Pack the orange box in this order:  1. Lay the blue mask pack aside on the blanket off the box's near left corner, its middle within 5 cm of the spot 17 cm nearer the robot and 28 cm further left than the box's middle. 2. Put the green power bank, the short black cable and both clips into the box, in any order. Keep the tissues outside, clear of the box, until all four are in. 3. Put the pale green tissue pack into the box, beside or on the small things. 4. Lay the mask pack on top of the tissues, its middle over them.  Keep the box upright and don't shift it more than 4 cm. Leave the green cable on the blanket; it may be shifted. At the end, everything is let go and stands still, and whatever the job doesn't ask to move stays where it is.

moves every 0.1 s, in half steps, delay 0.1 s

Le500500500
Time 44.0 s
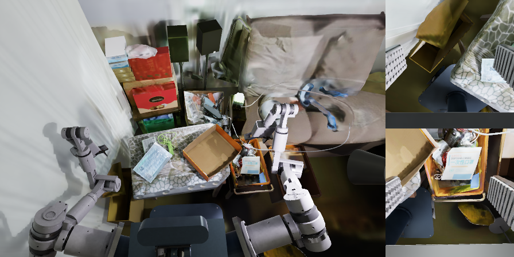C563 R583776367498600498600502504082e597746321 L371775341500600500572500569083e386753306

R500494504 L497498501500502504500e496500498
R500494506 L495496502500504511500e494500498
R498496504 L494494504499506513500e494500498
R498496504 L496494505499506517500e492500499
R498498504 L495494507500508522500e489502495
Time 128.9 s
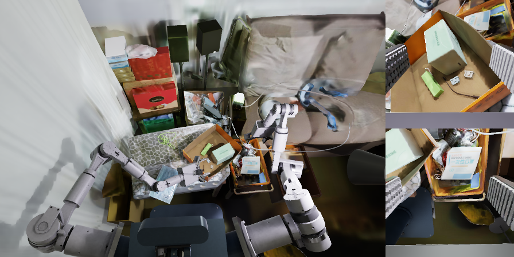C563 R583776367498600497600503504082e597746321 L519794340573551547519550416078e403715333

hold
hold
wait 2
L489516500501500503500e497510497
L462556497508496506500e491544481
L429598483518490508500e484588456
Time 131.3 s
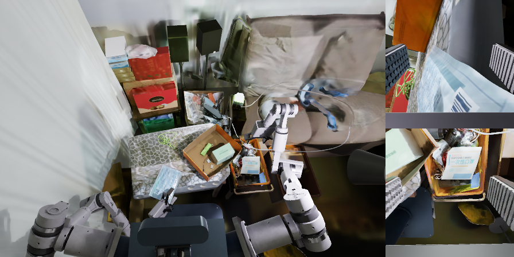C563 R583776367498600497600503504082e597746321 L462835311549526584512593465078e388763284

L386508441536484533500e475532383
L413496444529488525500e481520405
L447496456515492515500e489510439
L481500479504498506500e495504476
L498502495
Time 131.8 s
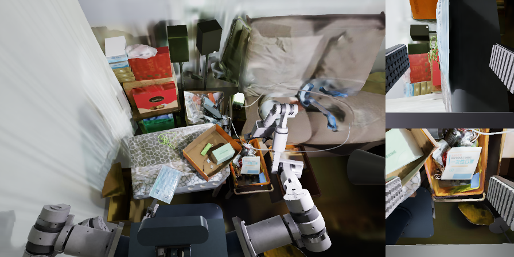C563 R583776367498600497600503504082e597746321 L443835299537514592495599486078e384769263

hold
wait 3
L504502510500500500495
L508502518500500500495
L509502521500500500495
L509504521500500500491
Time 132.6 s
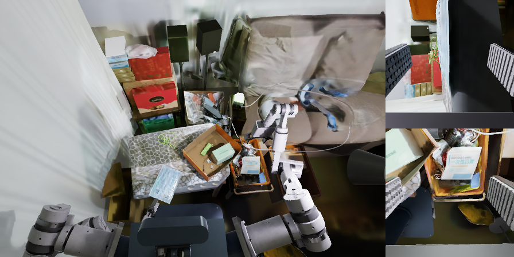C563 R583776367498600497600503504082e597746321 L444835302537514592495599487073e384769264

L505502513500500500491
L506502511500500500491
L507502514500500500491e496500494
L505502513501500498491e494500493
L498502510500498500491
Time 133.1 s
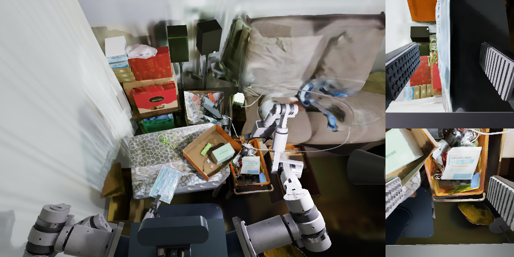C563 R583776367498600497600503504082e597746321 L446836306537514592496599487055e384769265

L501500503500500500491
L500500500500500500491
L500500500500500500491
L500500500500500500491
L500500500500500500491
